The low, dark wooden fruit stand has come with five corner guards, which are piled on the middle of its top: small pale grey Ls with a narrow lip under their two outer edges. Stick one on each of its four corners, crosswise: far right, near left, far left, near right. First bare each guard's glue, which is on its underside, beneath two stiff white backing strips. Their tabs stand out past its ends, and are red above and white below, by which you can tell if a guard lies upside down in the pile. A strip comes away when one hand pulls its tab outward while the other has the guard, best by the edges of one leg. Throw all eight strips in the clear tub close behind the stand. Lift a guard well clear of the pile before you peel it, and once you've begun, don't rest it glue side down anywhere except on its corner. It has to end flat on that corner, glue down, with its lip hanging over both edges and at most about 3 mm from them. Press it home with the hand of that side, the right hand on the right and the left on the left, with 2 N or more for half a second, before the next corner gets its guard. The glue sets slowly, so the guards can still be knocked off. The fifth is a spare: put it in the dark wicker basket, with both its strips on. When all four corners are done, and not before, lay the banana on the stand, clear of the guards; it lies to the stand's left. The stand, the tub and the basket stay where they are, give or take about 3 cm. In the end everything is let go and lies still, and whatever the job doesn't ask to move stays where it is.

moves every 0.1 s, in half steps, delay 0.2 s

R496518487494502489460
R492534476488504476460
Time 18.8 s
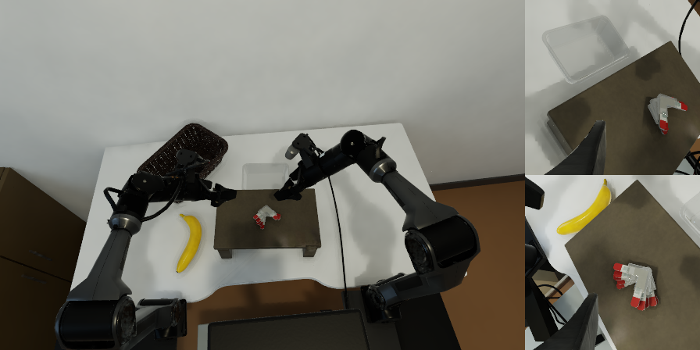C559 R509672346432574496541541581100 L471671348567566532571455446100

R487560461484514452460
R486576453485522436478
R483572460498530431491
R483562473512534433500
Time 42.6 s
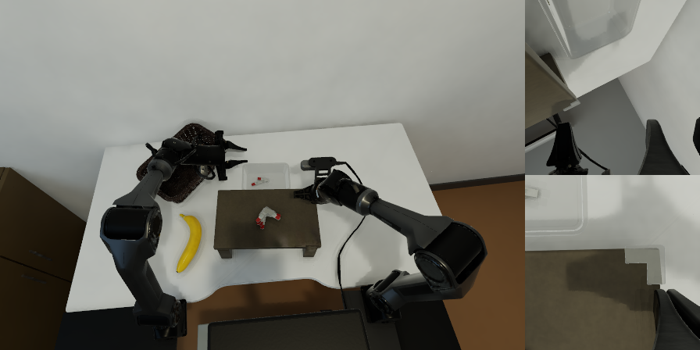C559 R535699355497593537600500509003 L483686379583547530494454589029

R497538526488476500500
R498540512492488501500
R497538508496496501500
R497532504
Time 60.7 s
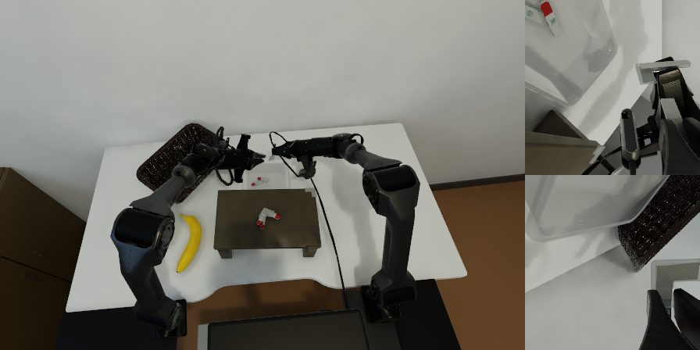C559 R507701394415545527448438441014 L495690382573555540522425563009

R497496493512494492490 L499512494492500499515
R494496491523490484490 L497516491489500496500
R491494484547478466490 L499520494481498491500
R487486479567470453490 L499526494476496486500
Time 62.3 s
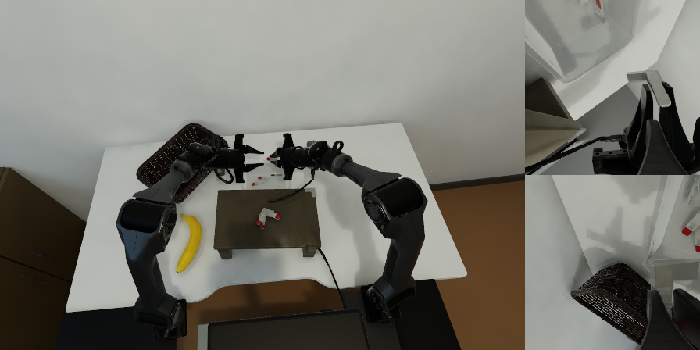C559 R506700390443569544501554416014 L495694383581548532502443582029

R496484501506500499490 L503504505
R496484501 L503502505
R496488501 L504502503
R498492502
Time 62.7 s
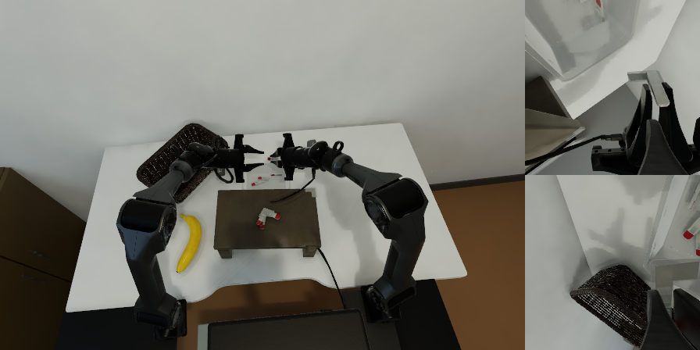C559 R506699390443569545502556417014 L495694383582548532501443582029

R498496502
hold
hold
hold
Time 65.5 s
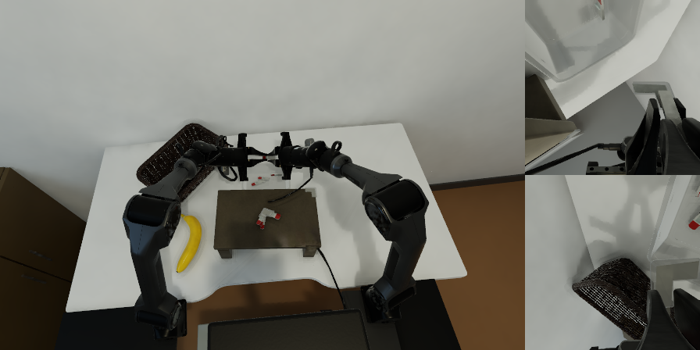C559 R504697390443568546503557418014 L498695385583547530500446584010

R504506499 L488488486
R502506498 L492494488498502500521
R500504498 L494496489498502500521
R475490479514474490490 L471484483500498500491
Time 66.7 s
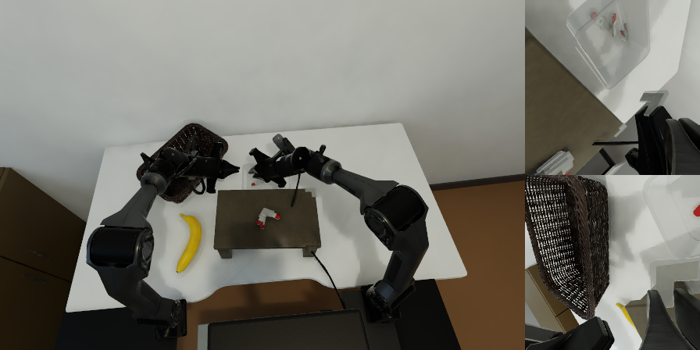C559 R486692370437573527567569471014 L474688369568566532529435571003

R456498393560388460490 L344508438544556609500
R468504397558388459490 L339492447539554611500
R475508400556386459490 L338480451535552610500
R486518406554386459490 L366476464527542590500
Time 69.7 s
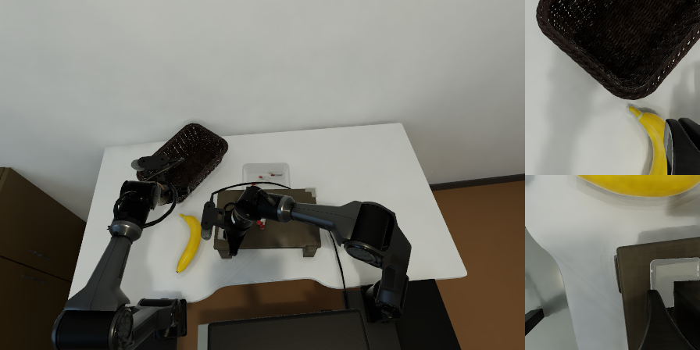C559 R469702319468595500502500600014 L429683351495589545600501509003

R489506484
R494506491
R495504495
R496502499
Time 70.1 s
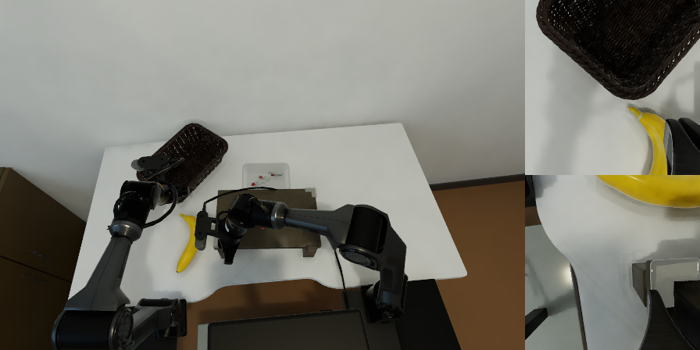C559 R466704314468595499497500600014 L429683351495589545600501509003

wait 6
R495498503
R495500503
hold
hold
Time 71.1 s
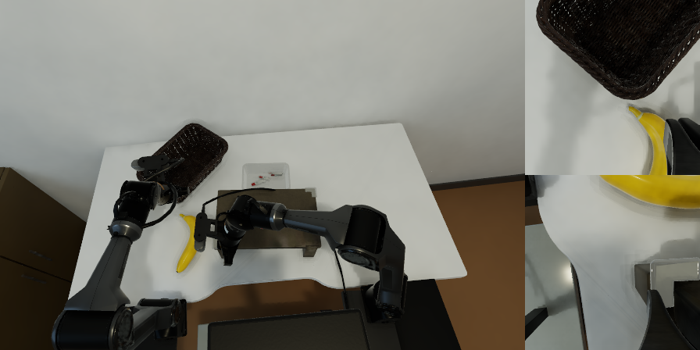C559 R465704314468595498496500600014 L429683351495589545600501509003

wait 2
R502500500
R504500501
R504500501
R504500501
R504500499
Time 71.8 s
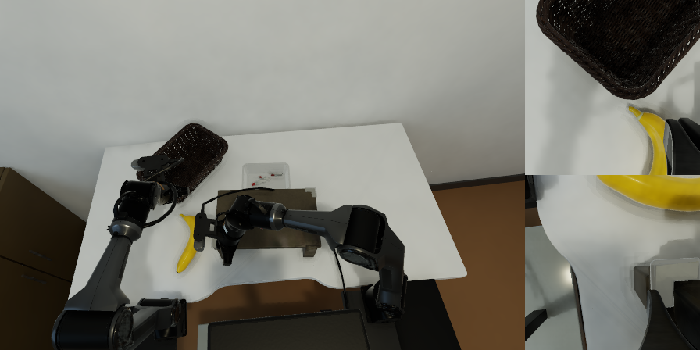C559 R465704314468595499496500600014 L429683351495589545600501509003

R504500499
R504500501
R504500501
R504500499
R504500499
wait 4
R500498500498498500514
R500498500498498500512
R500498500500500500508
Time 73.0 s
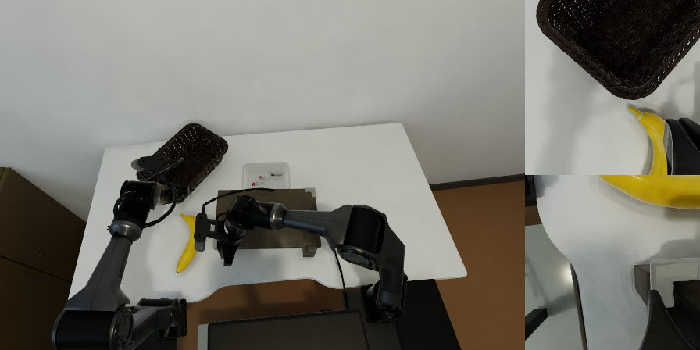C559 R465704314468595499496500600015 L429683351495589545600501509003

hold
R500492498
R500484498498498500500
R500474498
R498468500
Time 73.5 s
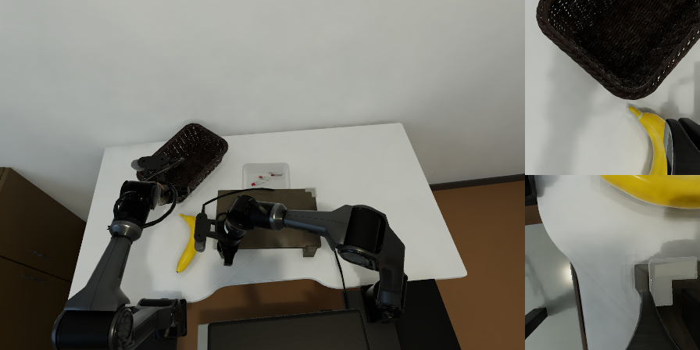C559 R466704314468595498496500600025 L429683351495589545600501509003

R501472508499500504500
R505478515
R515486539501502508500
R524492559500500510500
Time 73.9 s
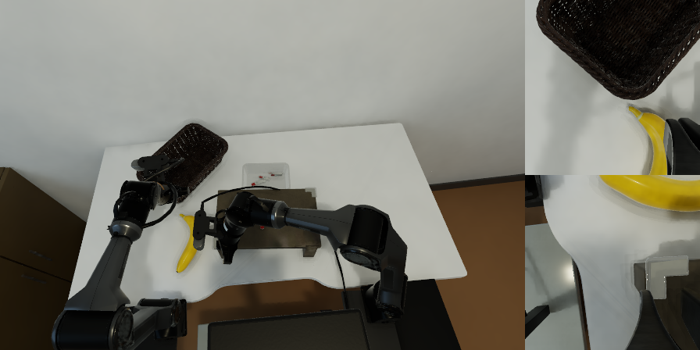C559 R466700314468595498495501600025 L429683351495589545600501509003

R526496561500500510500
R519500552500500510500
R509500528501500508500
R502500513
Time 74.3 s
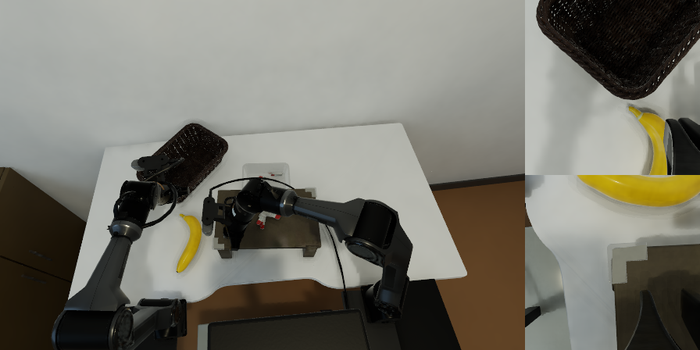C559 R469699323464593498496501600025 L429683351495589545600501509003

hold
hold
hold
hold
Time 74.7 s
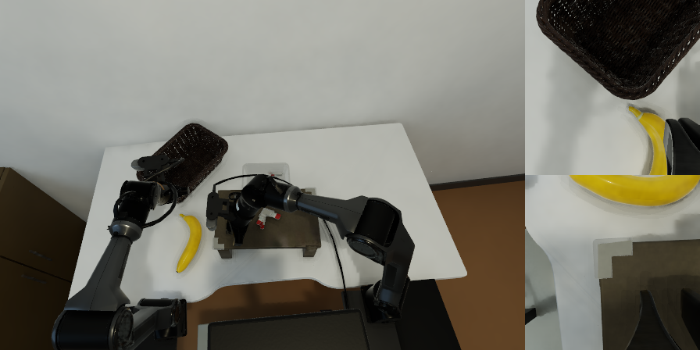C559 R470698325462592498495501600025 L429683351495589545600501509003

R522492516500512500500 L524510490498512502500
R541484530500524498500 L548518480494522501500
R586470552498548498500 L592536453489544502500
R622462568498566498500 L624550431487560504500
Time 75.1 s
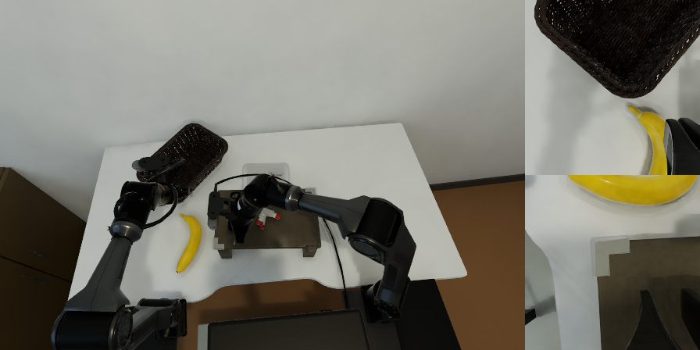C559 R472698326461592498498501600025 L430684350496589545600501507003

R648462569500576498500 L632560406483570503500
R658464562500580498500 L629562393483574503500
R660472549502580500500 L604560393485568503500
R662478539502582500500 L586558395487562504500
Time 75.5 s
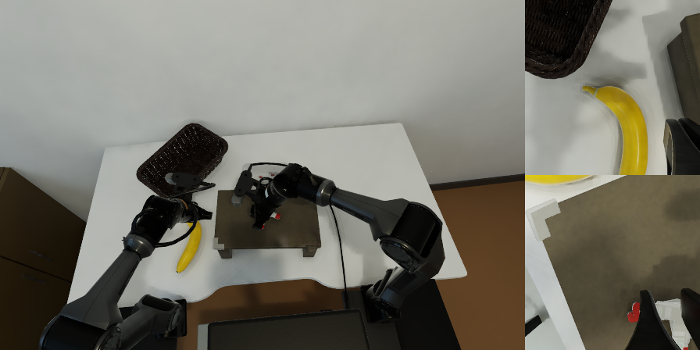C559 R491691337463592511533502594025 L450692338507593537596503474003

R658486524504580501500 L553550428491542503500
R656490513504580503500 L532542457496526501500
R625494506504564503500 L517536483498512498500
R595498503504550503500 L512534492498506498500
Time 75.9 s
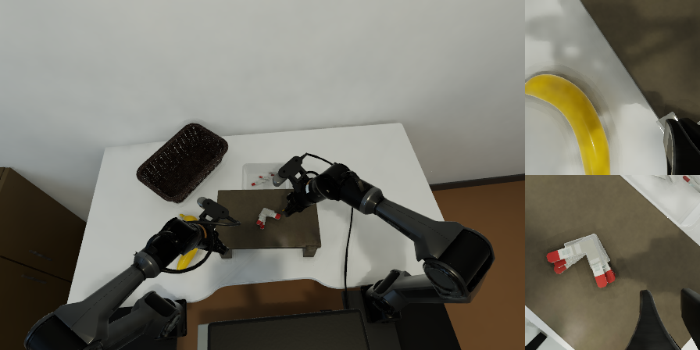C559 R518687343472592528572501569025 L463702323514595527583503444003

R553500501502528500500 L507530497
R524502502500514498500 L507530497
R509502504 L507524497
R506502503 L507524497
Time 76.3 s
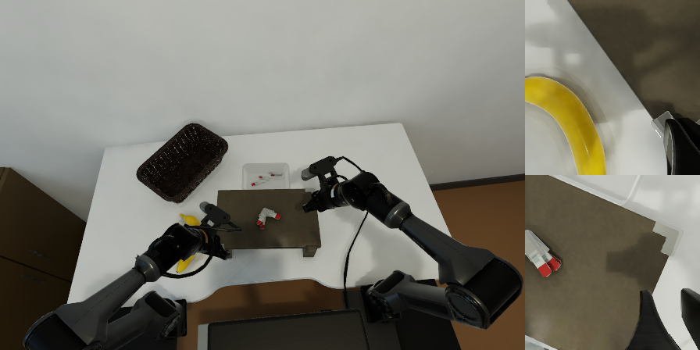C559 R533686344478591536588502548025 L464704322516595528582503442003

R506502501 L507524497
R506502501 L507524497
R504502501 L507524497
L507524497
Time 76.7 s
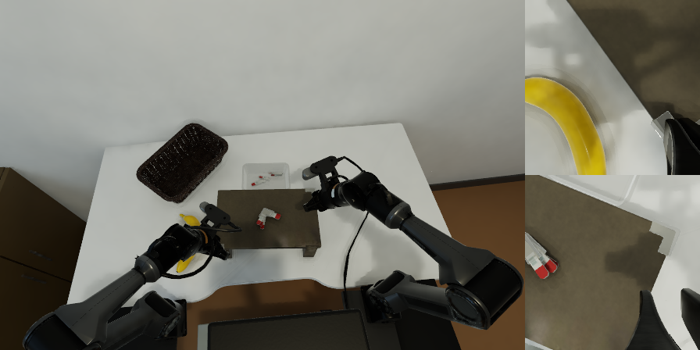C559 R533685344479591536588502547025 L464704322516595528581503442003

L507524497
L507524497
L507524497
L507524497
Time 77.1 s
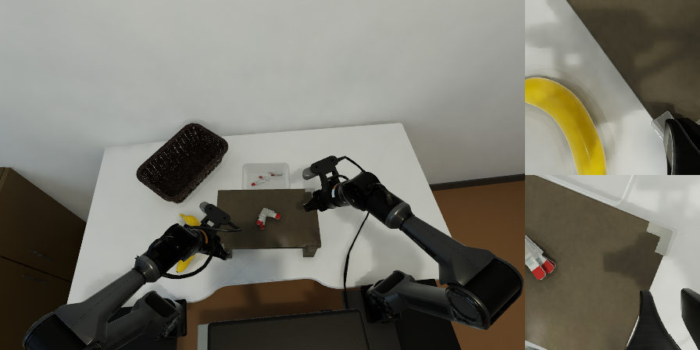C559 R534686344480591536588501547025 L464704322516595528581503442003

L507524497
L507524497
L507524497
L507504497
L507484497
L507466497
L505452495
L519456505496500499540
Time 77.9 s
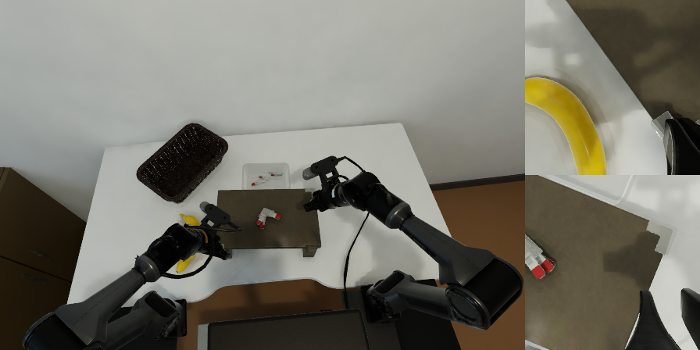C559 R534686344480591536589501547025 L464704322516595527581503442003

L536466516494498497540
L569472535492496497526
L597474550489492496507
L617480553487490496500
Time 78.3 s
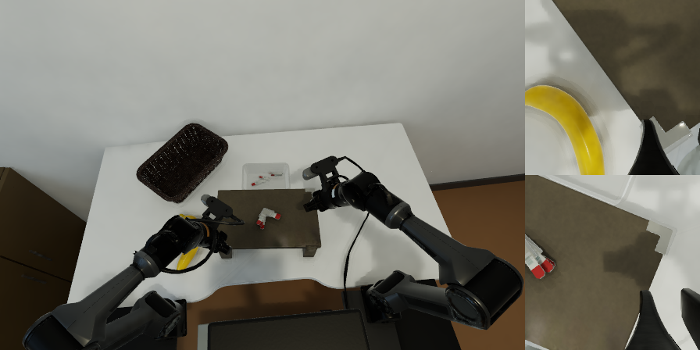C559 R534686344480591536589501547025 L468696325517595527582502442039

L623488552487490496500
L603498537488490498500
L581504525490492498500
L545506510494496501500
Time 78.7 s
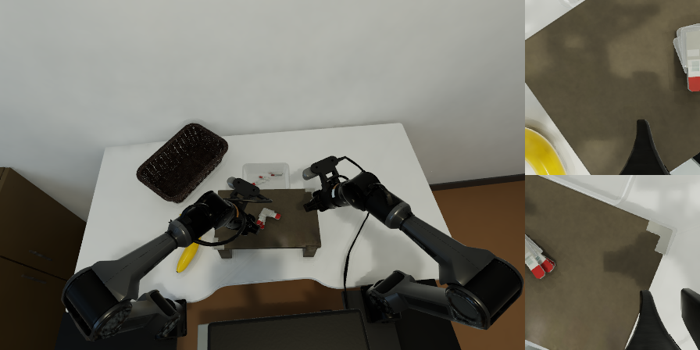C559 R534686344480591536589501547025 L486693334519595523584496447043

L520506502
L506506499
L504504499
L502504498
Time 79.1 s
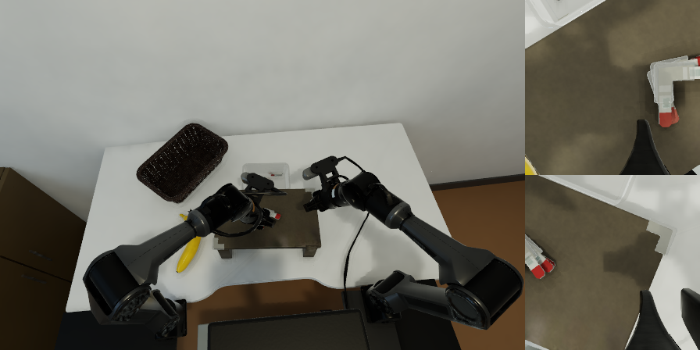C559 R534686344480591536589501547025 L493694336520596521586494449043

L502504498
L502504498
hold
hold
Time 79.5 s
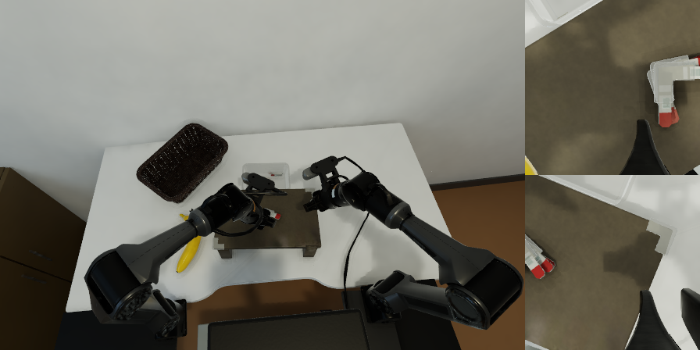C559 R534686344480591536589501547025 L494694336519596520586494449043

hold
hold
L505508509500500500481
L509518518498500502481
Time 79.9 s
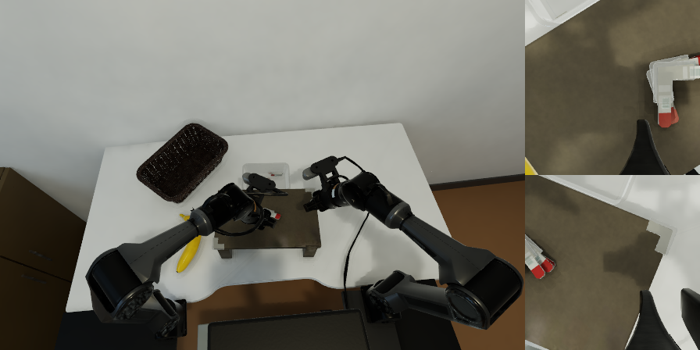C559 R534686344480591536589501547025 L494694336518596520586494449043

L514532525498500502490
L517540529
L514532523
L509520516
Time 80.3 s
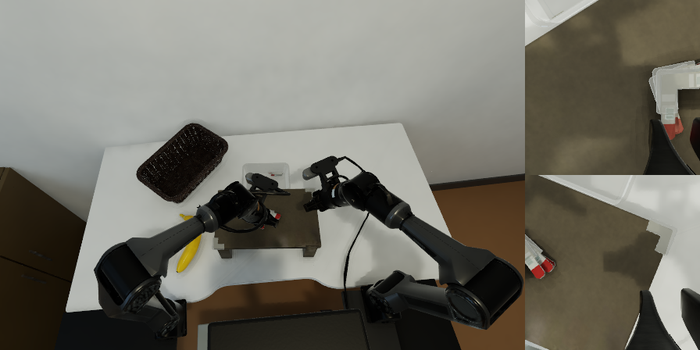C559 R534686344480591536589501547025 L495698338516597518586495449025

L505508509
L501504506
L499504504
L497504504
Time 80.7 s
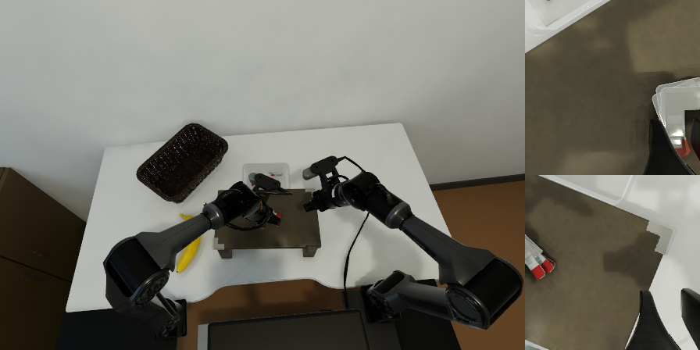C559 R534686344480591536589501547025 L497701340517597518586495449025

L498504502
L498504500
hold
hold
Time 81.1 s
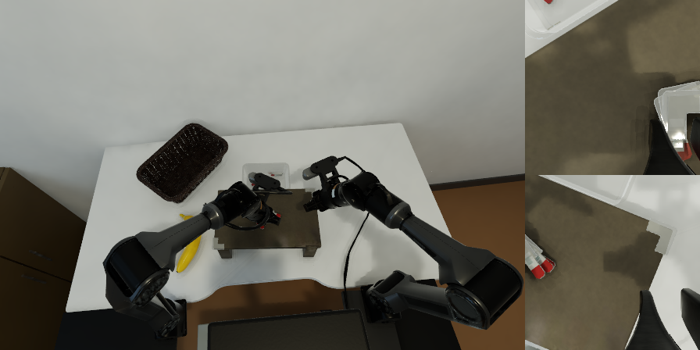C559 R534686344480591536589501547025 L497702340517597519586495449025

hold
L498500500498500500484
L500500500498500500484
L500500500500500500493
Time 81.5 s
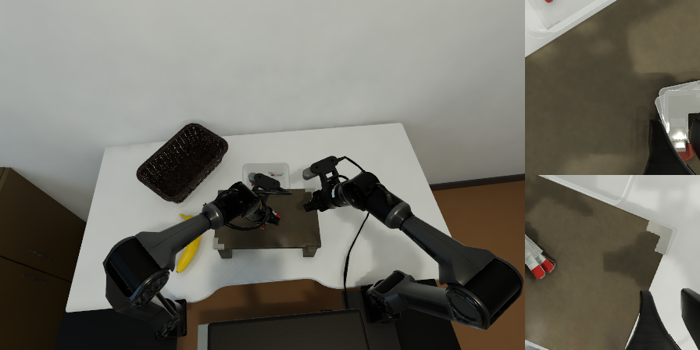C559 R534686344480591536589501547025 L497702340517597519586495449020

L500500498498498500494
L500492498498498500494
L500486498500500500494
L500478498
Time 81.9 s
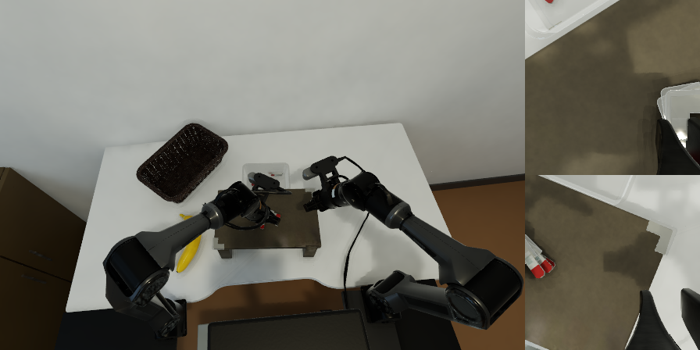C559 R534686344480591536589501547025 L496702341517597519586495449015

L502468498
R489502504494510509500 L507464507492496486490
R481504507487520516500 L511464516486494473490
R461506515472544532500 L517462552477488447490
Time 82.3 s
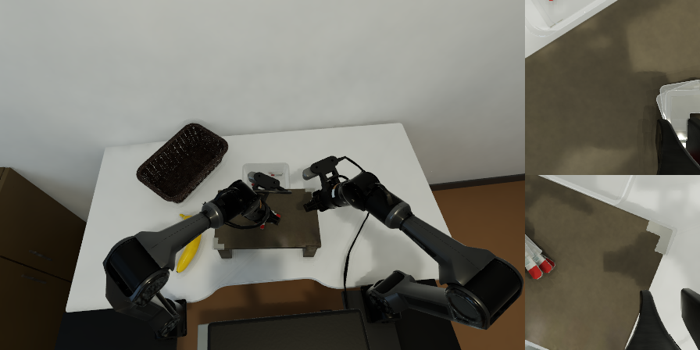C559 R534686344480591536589501546025 L496701341517597518586494449014

R445508523460562544500 L526462582470484428490
R436508529452574552500 L517474623474476416490
R431508533448578554500 L506486647480472415490
R432504539446578553500 L482504657491466425490
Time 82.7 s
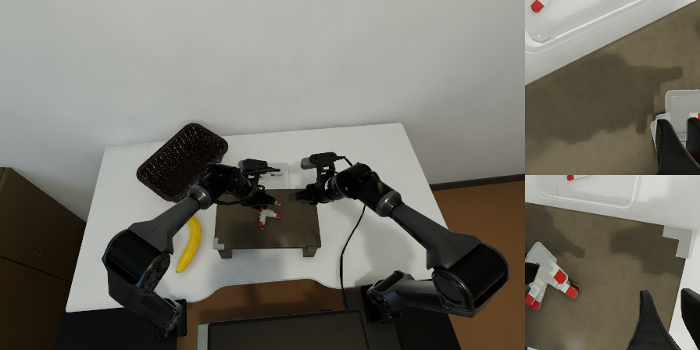C559 R528687348473592528595521522025 L498697350543590507584463461014

R433502543444580553500 L464516656497464435490
R436500550442578553500 L462518623501470451490
R440498554440578552500 L465514595504476466490
R442496561438576552500 L480500555505486481490
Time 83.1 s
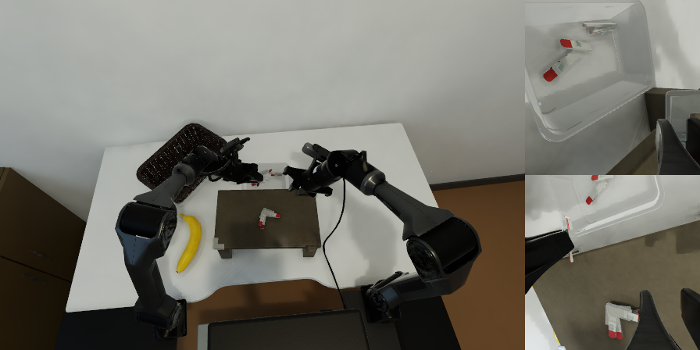C559 R517689356456589516583546470025 L493702375574567513568429483014

R446494566438576552500 L495490526506496491490
R451494572436574552500 L504484511505500495490
R456492577436572552500 L505484507
R463490583436570552500 L505486505
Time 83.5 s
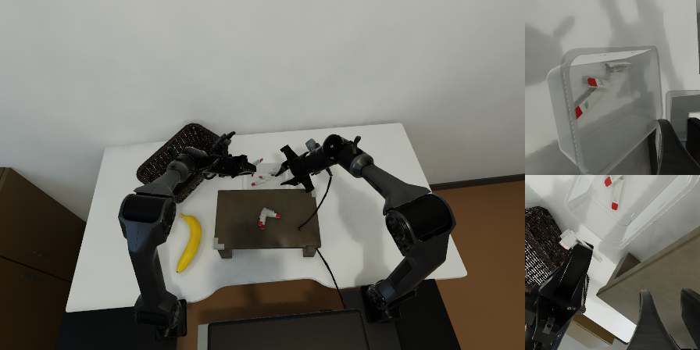C559 R509690367439578511546546424025 L489705383578559520562422489014

R469488586436568554500 L508486503
R479488571447554545500 L506490501
R486488556459542537500 L504492499
R492488531476524522500 L502494498
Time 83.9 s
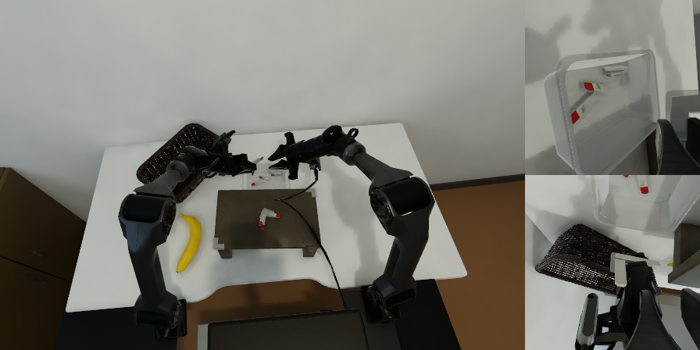C559 R503692380424564514500522402025 L489703384579558521561422488014

R498490514488512512500 L502496498
R499490504495504507500
R502492502
R502492500
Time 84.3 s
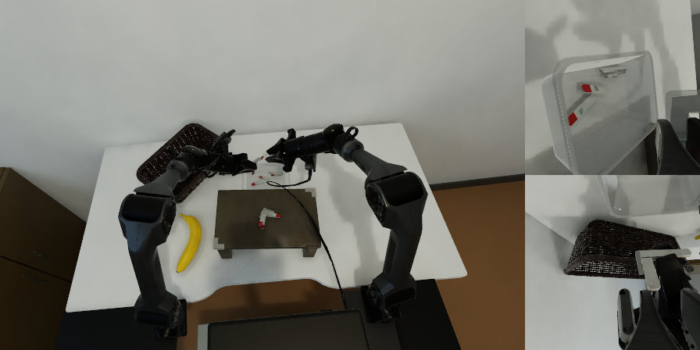C559 R502692385420558517485508401025 L489703384579558521561421487014

R502492500
R502494500
R500496498
hold
